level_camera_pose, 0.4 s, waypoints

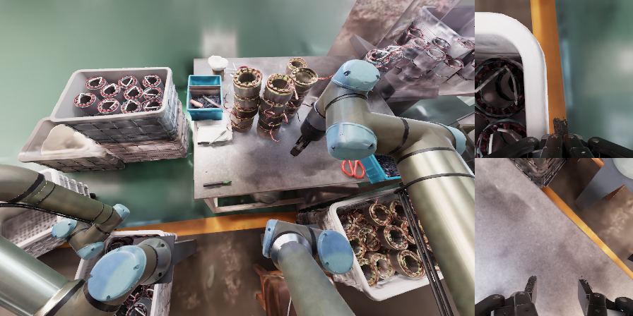R 253 512 287, 1 100 1, -65 1 -76, 48. L -672 1055 19, -1 100 1, -2 -1 100, 0. Camera 1496, 5 90 43, 100 -5 0
R563628322501600501435501424048 L332764255499600501498499600000

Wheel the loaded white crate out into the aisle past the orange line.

R563628322501600500435501424049 L332764250500600500496500600000
